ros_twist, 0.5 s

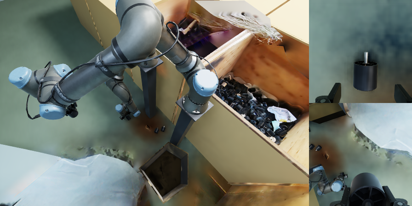R -590 162 963, 6 -6 -100, -97 23 -7, 47. L -259 363 86, 17 6 -98, 98 3 17, 76. Camera -449 -400 1674, 31 38 -87, 78 -63 0

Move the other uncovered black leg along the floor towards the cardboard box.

right_twist: {linear: {x: 0.000, y: 0.000, z: 0.000}, angular: {x: 0.00, y: 0.00, z: 0.00}}
right_gripper: {position: 0.007}
left_twist: {linear: {x: 0.006, y: 0.003, z: -0.041}, angular: {x: 0.00, y: 0.00, z: -0.02}}
left_gripper: {position: 0.076}
